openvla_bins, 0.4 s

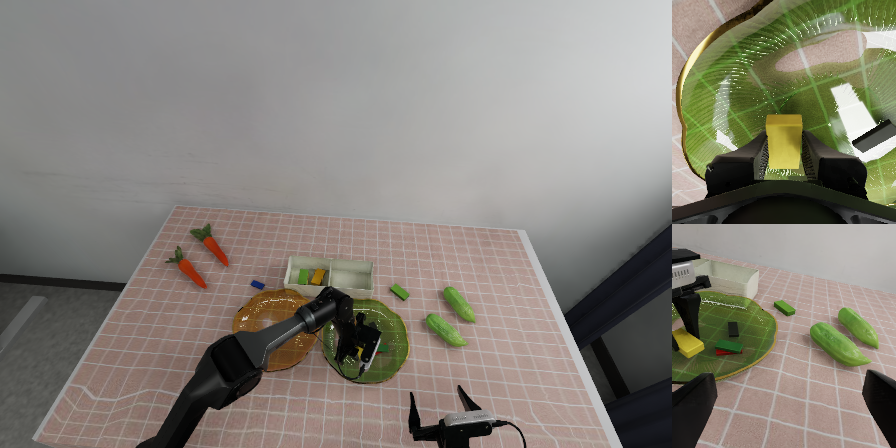R 224 381 706, -5 -49 87, 98 -17 -4, 100. L 59 349 867, 26 75 60, 47 -64 60, 28. Camera 903, 3 -68 -73

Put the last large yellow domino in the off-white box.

128 128 128 128 128 128 255 118 91 122 134 92 90 44
